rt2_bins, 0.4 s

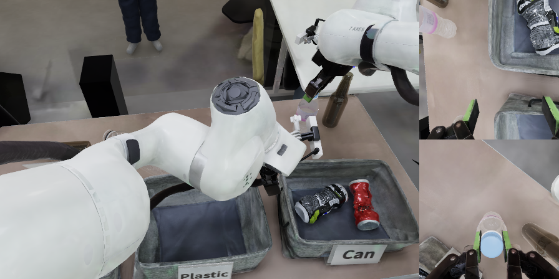R 657 -358 171, 22 18 -96, 62 -79 0, 33. L 451 -187 140, 24 -34 -91, -97 -3 -25, 87. Camera 35 13 748, 65 -9 -75, -14 -99 0

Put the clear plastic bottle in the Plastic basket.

0 123 134 162 128 128 128 255 143 156 129 133 132 108 0
